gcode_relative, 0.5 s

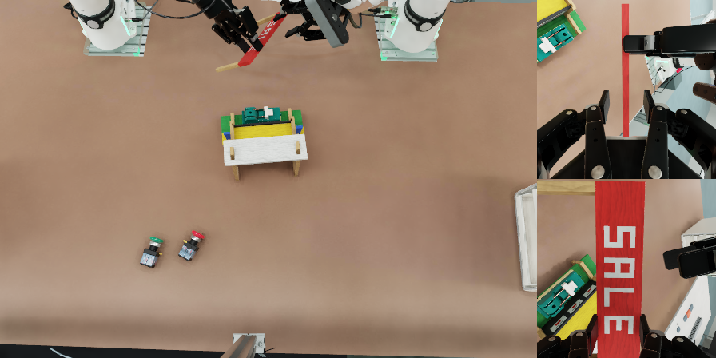R 292 -9 314, 37 61 -71, 37 60 71, 46. L 258 68 353, -16 -71 -68, -37 -60 71, 45. Camera 891 38 1033, -34 -1 -94, -1 100 0

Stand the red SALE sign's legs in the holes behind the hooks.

T1 G91 G1 X0.0 Y0.0 Z0.0 A0.0 B0.0 C0.0 S5.6
T2 G91 G1 X-3.6 Y-16.4 Z-15.2 A0.5 B-0.3 C-0.5 S45.1
